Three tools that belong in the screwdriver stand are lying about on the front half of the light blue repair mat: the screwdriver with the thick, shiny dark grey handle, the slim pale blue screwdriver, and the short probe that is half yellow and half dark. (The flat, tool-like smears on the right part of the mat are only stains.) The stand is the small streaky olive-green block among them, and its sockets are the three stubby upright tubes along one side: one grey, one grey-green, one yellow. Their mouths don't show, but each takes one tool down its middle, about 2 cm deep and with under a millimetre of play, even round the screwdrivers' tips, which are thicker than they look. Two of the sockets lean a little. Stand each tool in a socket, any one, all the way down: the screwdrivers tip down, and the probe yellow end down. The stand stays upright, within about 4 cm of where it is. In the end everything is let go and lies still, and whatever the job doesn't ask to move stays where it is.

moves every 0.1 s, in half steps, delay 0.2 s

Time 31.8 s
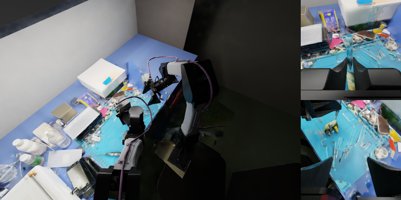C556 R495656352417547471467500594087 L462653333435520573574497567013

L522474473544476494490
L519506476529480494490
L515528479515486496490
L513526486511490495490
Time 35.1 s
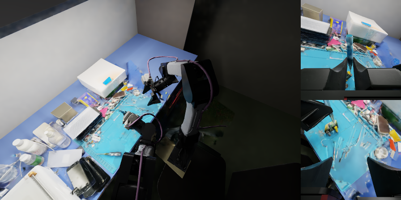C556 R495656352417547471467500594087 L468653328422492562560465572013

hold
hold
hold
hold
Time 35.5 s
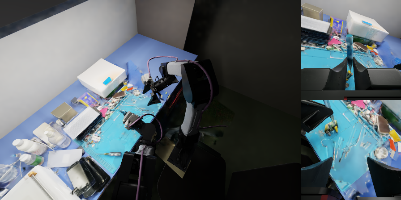C556 R495656352417547471467500594087 L469653328422492562560465572013

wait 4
L500504500
L500506500
L502508499
L501508498
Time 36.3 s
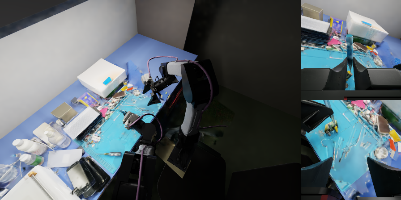C556 R495656352417547471467500594087 L469653329422492562560465572013

L499506498
L499508496
L498508494
L496510493
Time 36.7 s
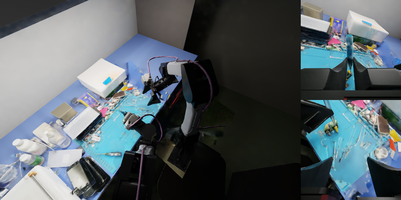C556 R495656352417547471467500594087 L469654328421492561560465572013

L495510491
L495512489
L493514489
L493516488
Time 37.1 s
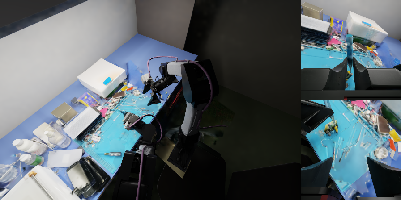C556 R495656352417547471467500594087 L468654328421491561560464571013

L494516487
L494516487
L494518487
L494518487
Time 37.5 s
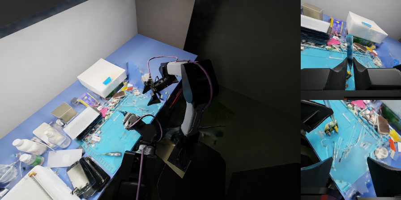C556 R495656352417547471467500594087 L468653328421491561560463571013

L498512492
L498510494
L499508496
L499504498
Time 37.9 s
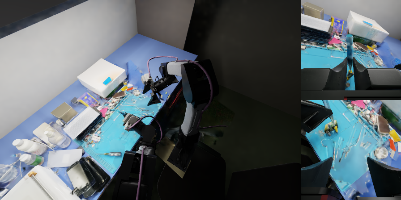C556 R495656352417547471467500594087 L468655327421491561560464572013

L499504498
L499504498
L499504498
L499504498
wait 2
L503502503497500503490
L506500509495500505490
L509500512492500508490
L508500514487500512490
L509500516485500514490
L509502518485500514490
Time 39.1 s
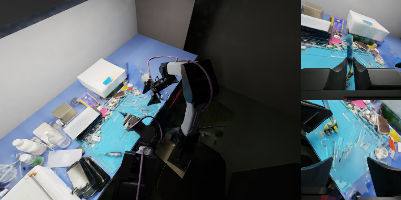C556 R495656352417547471467500594087 L469655327422491562561467572013

L509506518483500515490
L509506518483500515490
L509508516483500515490
L506510515483500515490
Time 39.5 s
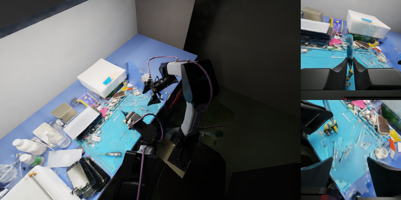C556 R495656352417547471467500594087 L469655328423492563563475574013

L506512513487500514490
L503512512489498511490
L503506510494498508490
L501496512
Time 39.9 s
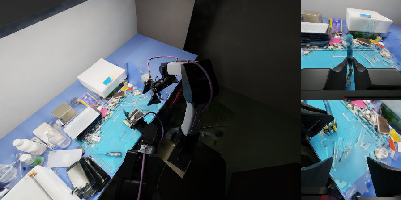C556 R495656352417547471467500594087 L470658329424493565565489575013

L501494512
L501494512
L501494512
L501494512
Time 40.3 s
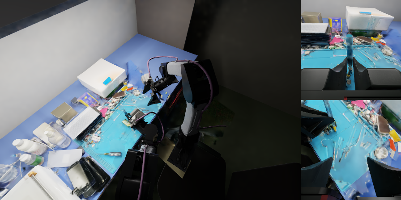C556 R495656352417547471467500594087 L471658329425493565566490575013

L503494510506498498490
L502494506506498498490
L501494504506500498490
L501494504
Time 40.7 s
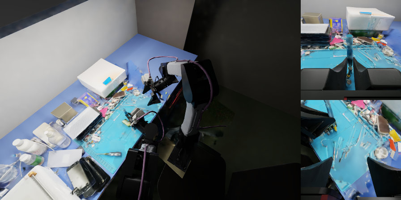C556 R495656352417547471467500594087 L470658330424492564564491576013

L501494504
L503494503
L503494503
L501496504
L501496504
L503496503
L502496501
L501496502
L501496502
L502496501
L502496501
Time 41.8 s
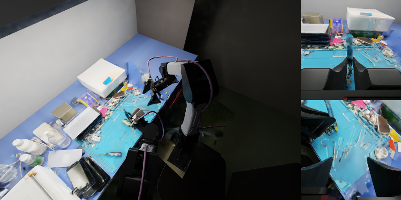C556 R495656352417547471467500594087 L470658330423491564564490576013

L502500501
L502502501
L502506501
L502508501
L502506501500500500528
L502506501500500500528
L502506501498500501521
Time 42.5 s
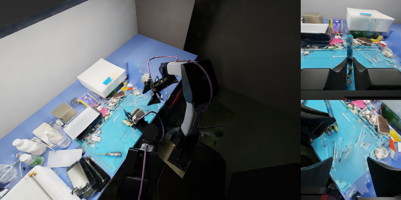C556 R495656352417547471467500594087 L470658330423491564564489576019

L502506499
L502506499
L499506498
L500504500
L523504486496504501500
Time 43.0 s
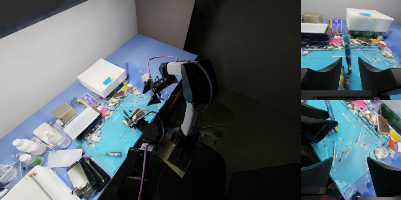C556 R495656352417547471467500594087 L471659330424491564564489576040

L544506472494506502500
L540498456492504502500
L519482447492496502500
L493468450486492510500
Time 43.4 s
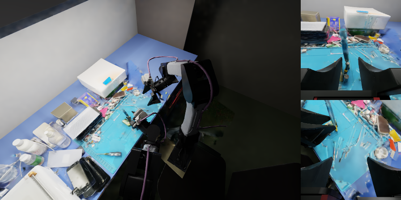C556 R495656352417547471467500594087 L476661329426492567567491573040

L482452457481492515500
L481458461471496522500
L480472464461498525500
L481480466456502528500
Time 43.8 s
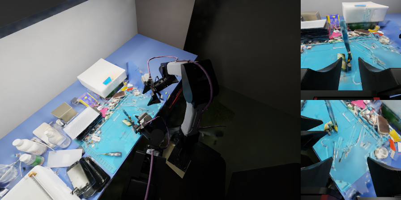C556 R495656352417547471467500594087 L478661324428495569569501572040

L483480467456504528500
L483472469457508526500
L483468467459510525500
L479464468461510525500
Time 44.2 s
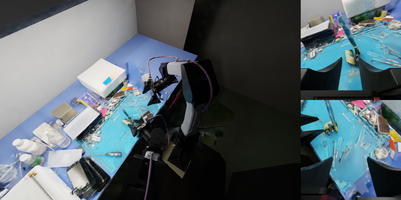C556 R495656352417547471467500594087 L477663319429503571568529567040

L477466469459510525500
L475470467457510526500
L472470466459512523500
L472468466461512523500
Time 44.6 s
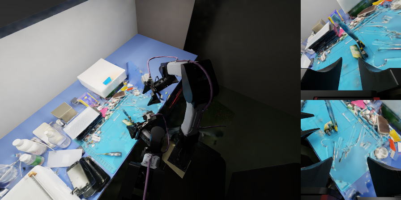C556 R495656352417547471467500594087 L476663316433513573567553552040

L472470466460512521500
L472472466460514521500
L472472466460516521500
L477472475475510515500
